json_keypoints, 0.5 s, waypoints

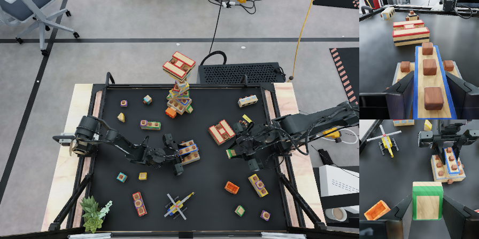R -70 -190 188, -18 68 -71, 97 25 0, 31. L -21 -13 51, 30 -88 -35, -95 -32 0, 32. Camera -295 17 1010, 41 0 -91, 0 -100 0
{"right": {"points": [-48.7, -271.2, 273.2, -94.6, -196.4, 187.5, -45.2, -183.4, 187.6]}, "left": {"points": [-57.6, 93.4, 93.4, -45.5, -21.1, 50.7, 3.3, -4.4, 50.9]}}

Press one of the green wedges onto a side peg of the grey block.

{"right": {"points": [-49.1, -271.2, 273.3, -80.2, -192.3, 187.9, -60.9, -187.2, 187.9]}, "left": {"points": [-19.0, 88.8, 101.4, -34.7, -23.7, 61.3, -14.8, -24.7, 61.3]}}
